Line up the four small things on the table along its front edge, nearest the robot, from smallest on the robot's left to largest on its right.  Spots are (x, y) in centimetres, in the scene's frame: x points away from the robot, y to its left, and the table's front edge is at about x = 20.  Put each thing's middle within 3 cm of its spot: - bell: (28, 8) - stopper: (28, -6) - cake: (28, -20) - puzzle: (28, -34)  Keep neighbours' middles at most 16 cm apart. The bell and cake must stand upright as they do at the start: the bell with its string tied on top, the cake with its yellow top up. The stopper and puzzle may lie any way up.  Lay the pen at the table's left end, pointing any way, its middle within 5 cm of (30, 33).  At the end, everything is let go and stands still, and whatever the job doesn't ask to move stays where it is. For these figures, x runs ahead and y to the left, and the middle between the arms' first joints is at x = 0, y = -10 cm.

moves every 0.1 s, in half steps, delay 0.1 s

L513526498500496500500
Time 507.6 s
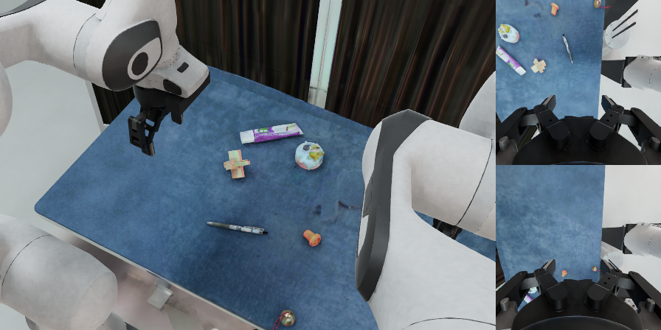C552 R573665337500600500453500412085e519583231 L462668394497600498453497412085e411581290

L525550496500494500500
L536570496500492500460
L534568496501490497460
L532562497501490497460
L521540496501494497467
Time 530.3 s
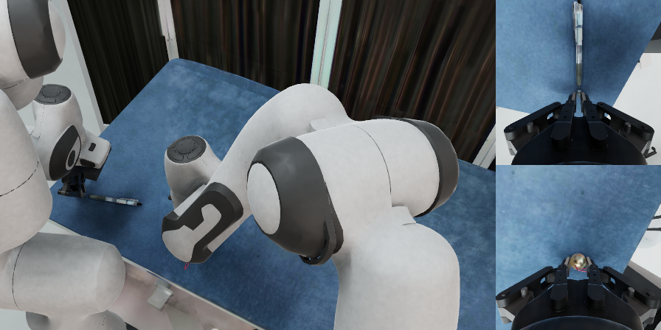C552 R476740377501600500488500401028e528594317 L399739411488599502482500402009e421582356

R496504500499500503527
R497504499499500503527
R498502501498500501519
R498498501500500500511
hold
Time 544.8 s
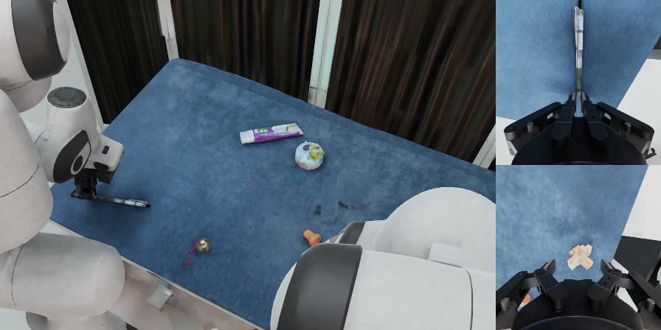C552 R566724332500600500478500402085e532574268 L406739410488599502482500402009e422582356

R491466540 L500502500
R486468563500502500500
R484484566 L503502501
R487500555498504501500
R489504559 L504500500
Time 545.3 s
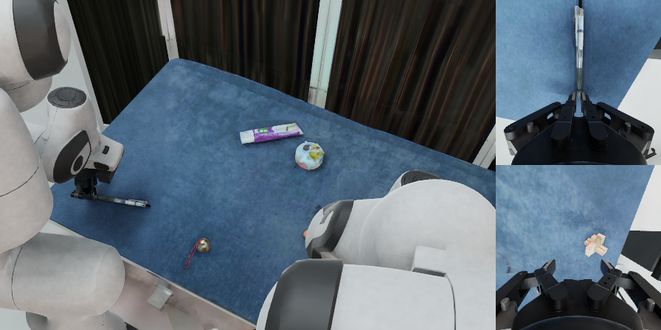C552 R562718346499600500476500403085e532574269 L406740411488599502482500402009e422582356

R491502563
R486506570499502498500
R492506546
R496506547 L502500499
R492504555499502498500 L504500498
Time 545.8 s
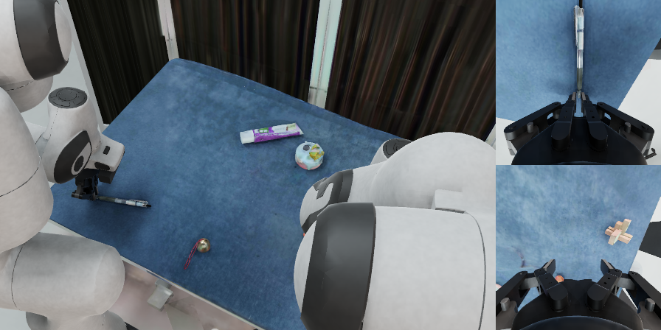C552 R559719359499600500474500403085e538575280 L406740411488599502482500402009e422582356

R484506575
R491506549
R495504543500502500500
R490504552 L502500499
R484506575499502498500 L504500498
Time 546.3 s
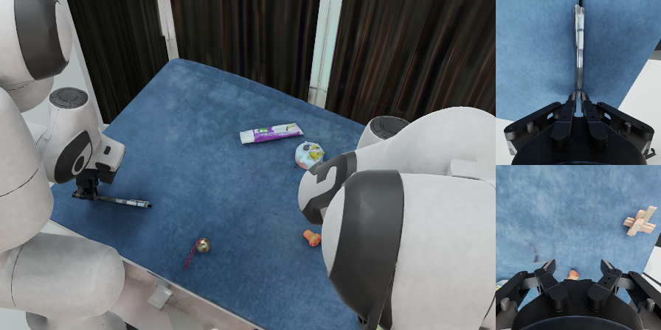C552 R556720373499600500473500404085e544578289 L407740410488599502482500402009e423582356

R492508551
R495504547
R491504554500502500500 L501500502
R483506573 L503500501
R494508550500502500500
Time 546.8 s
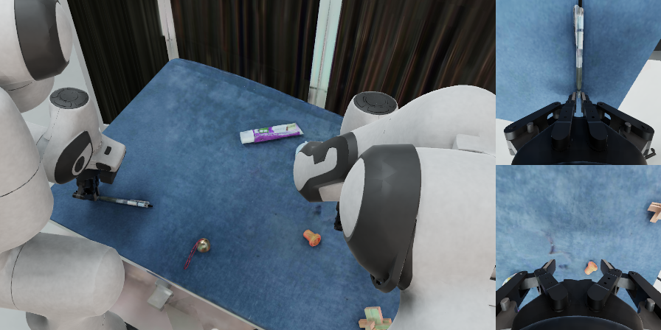C552 R552721389499600500471500404085e549583299 L407740410488599502482500402009e423582356

R498504546499504498500
R491502554
R482504576
R493506553
R499506547499502498500
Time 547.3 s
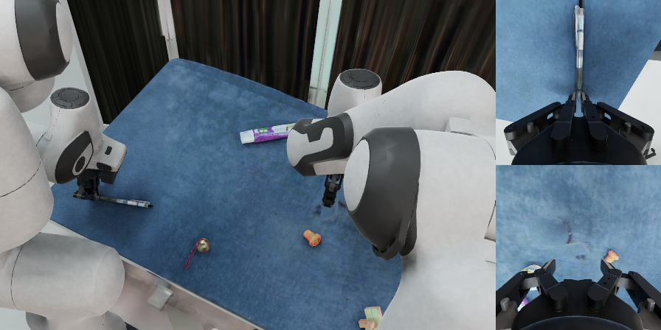C552 R548723405499600499470499405085e552591311 L407740410488599502482500402009e423582356

R494504555
R484506575499502498500
R492506551
R497502548499502498500
R494502555502504499500 Le490500498
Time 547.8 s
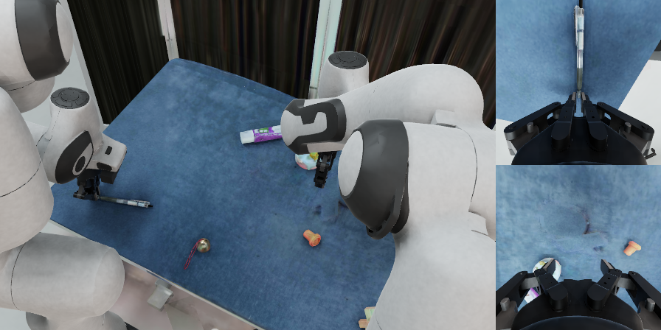C552 R545724418499600499468499405085e552598320 L407740410488599502482500402009e423582356

R486506574 Le488500499
R492508551
R499506543
R499502543499502498500 L504500498
R493506548
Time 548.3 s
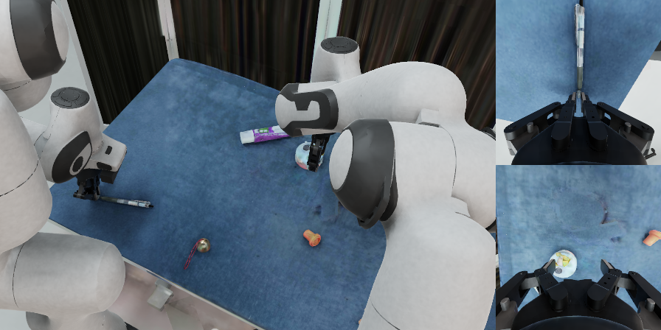C552 R542725432499600500466500406085e551606327 L408740410488599502482500402009e422582356

R493508539
R500504527
R504506518
R503512514500502500500
R502514513
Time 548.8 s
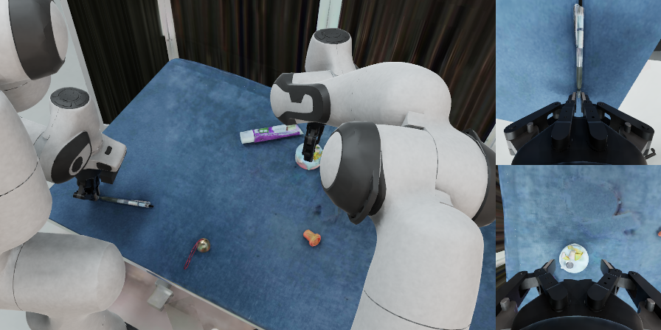C552 R540728438499600499466499406085e550612332 L407740410488599502482500402009e422582356

R502510513
R504508512
R503510510
R504510509
R504504507
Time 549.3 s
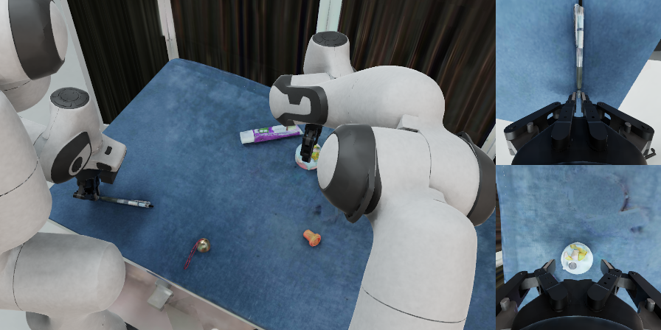C552 R540731440499600499465499406085e550615334 L407740410488599502482500402009e421582356

R504498503
R504496500
R504498500
R504498500
R504498500
R504498500
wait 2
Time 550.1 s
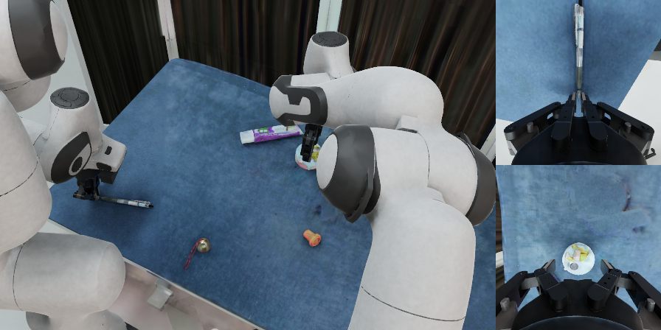C552 R540731441499600499465499406085e550616334 L407740410488599502482500402009e421582356

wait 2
R496516500
R493532499
R494544501
R498544505
R503530505
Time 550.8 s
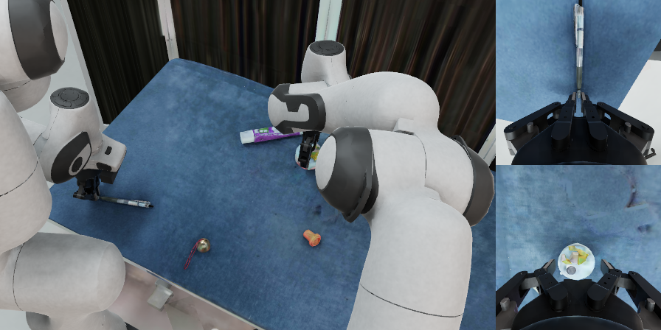C552 R539737440499600499465499406085e550619335 L407740410488599502482500402009e421582356

R501522506
R500510504
R500504504
R501500502502500499460
R501502502502500499460
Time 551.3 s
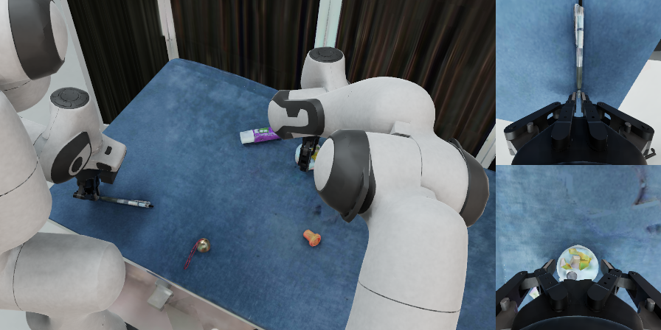C552 R540741441499600499465499406081e550621337 L407740410488599502482500402009e421582356

R500502500499500498460
R500500500499500498460
R500500500500500500460
R500502500500500500460
R500486500500500500460
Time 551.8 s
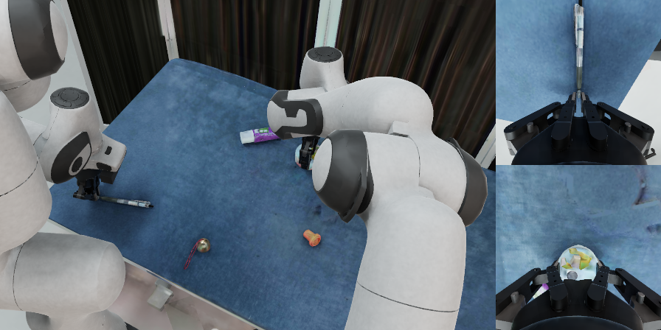C552 R540741441500600499465499406057e549621337 L407740410488599502482500402009e421582356

R500468500500500500460
R500448491
R498440483
R496450473
R496460469
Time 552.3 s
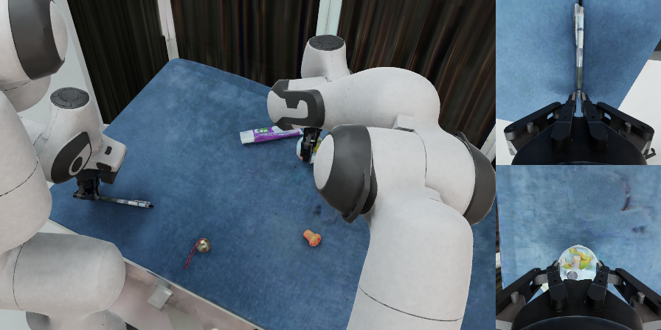C552 R540730439501600500465500406057e549615333 L407740410488599502482500402009e421582356

R496480478
R498492492
hold
hold
R497498504
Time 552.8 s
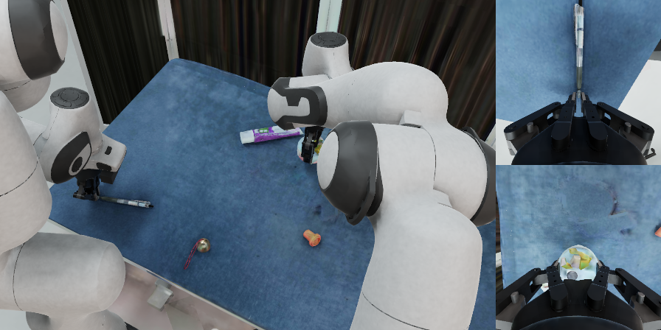C552 R540728436500600499465499406057e549610330 L407740410488599502482500402009e421582356

R496498502
hold
hold
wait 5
R499500476
R498498452
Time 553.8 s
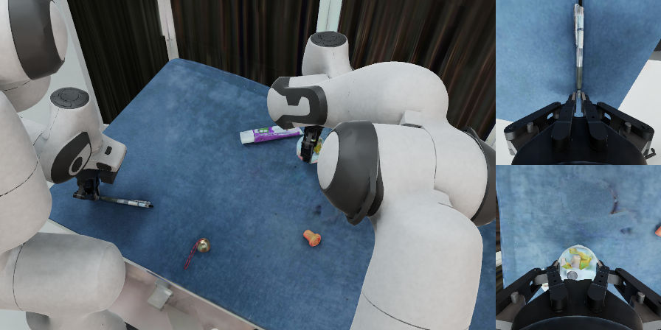C552 R539728435500600499465499406057e549608329 L407740410488599502482500402009e421582356

R496496428
R496496424
R497498430
R497500432
R497498430
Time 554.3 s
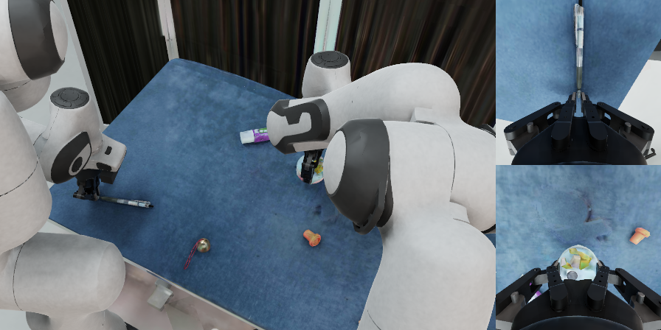C552 R538727417500600499466499406057e549598321 L407740410488599502482500402009e421582356

R494498425
R496498451
R498496452
R498498443
R497498421
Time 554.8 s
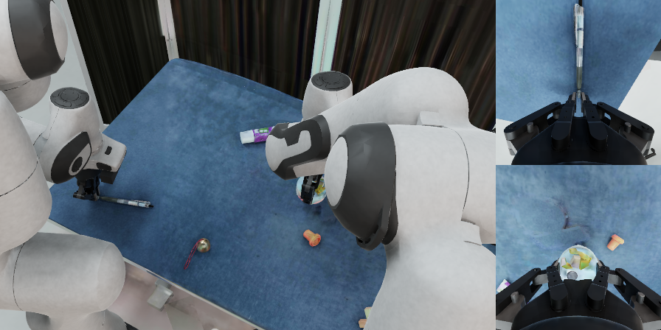C552 R538727402500600499465499406057e547591312 L407740410488599502482500402009e421582356

R496496446
R498496452
R498498443
R497500423
R496496446
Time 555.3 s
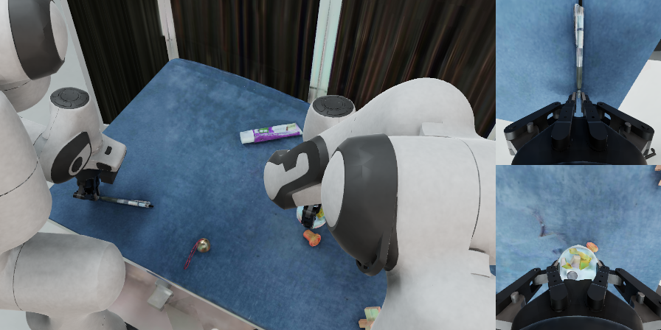C552 R537727388500600499465499406057e545585304 L407740410488599502482500402009e421582356

R497496453
R498498443
R497498423
R497496448
R497498453
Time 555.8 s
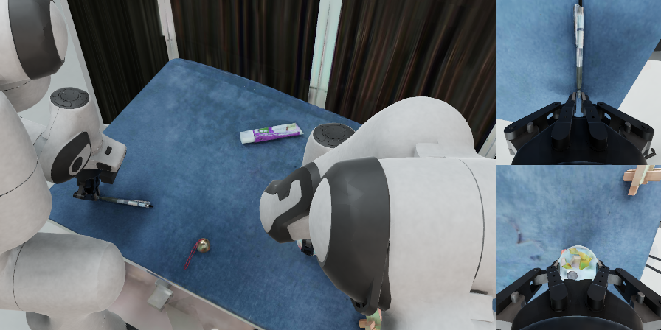C552 R535726371500600499466499406057e541580293 L407740410488599502482500402009e421582356

R498500443
R499500422
R497496448
R497502454
R497510445
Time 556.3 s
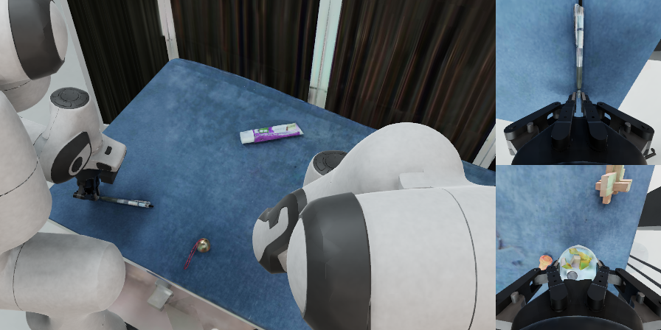C552 R535727358500600499465499406057e536576285 L407740410488599502482500402009e421582356

R498512429
R495518445
R496526464
R498530474
R502528486
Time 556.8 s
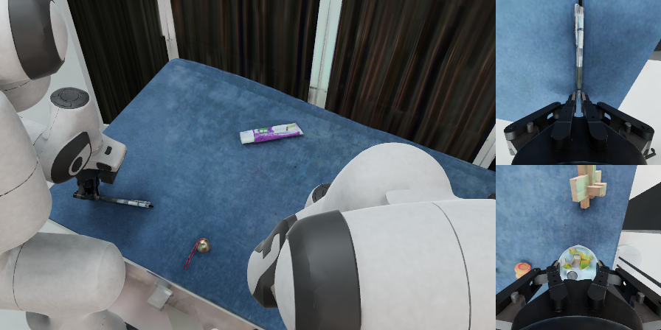C552 R534732345500600499466499406057e535576282 L407740410488599502482500402009e421582356

R502522495
R503520501
R502518499
R500514500
R500510500
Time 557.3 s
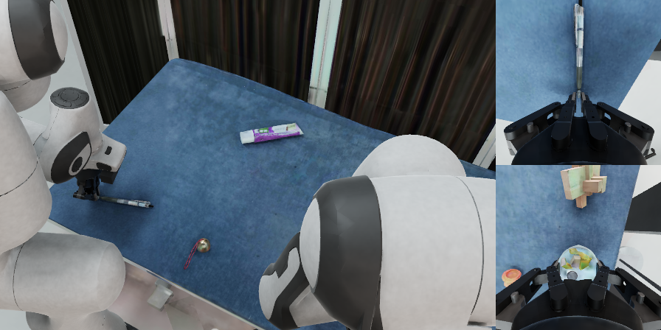C552 R534737343500600499465499406057e540578289 L407740410488599502482500402009e421582356

R498510501
R501512502
R498514501
R500508500
hold
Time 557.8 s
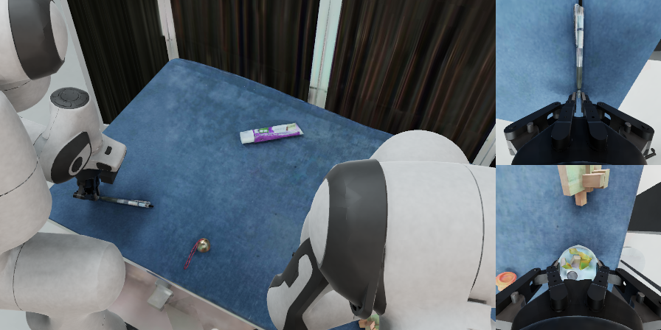C552 R534740343500600499465499406057e542580293 L407740410488599502482500402009e421582356

R500498500500500500528
R500498500500500500528
R500498500500500500528
R500498500500500500521
R500500500500500500512
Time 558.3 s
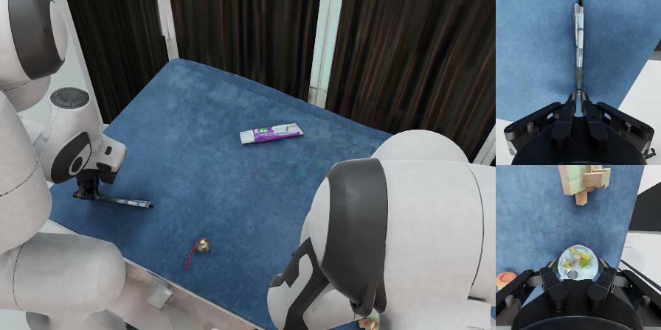C552 R534740344500600499465499406077e542580294 L407740410488599502482500402009e421582356

hold
hold
hold
R500474500
R500446500
R503430510500508500500
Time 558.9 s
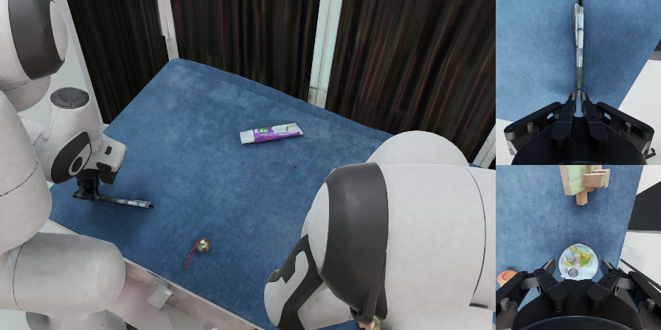C552 R534737344499600499465499406085e540579291 L407740410488599502482500402009e421582356

R497436517500516500500
R496460542500520500500
R504478558498522501500
R508500570498522501470
R507512572498522501470
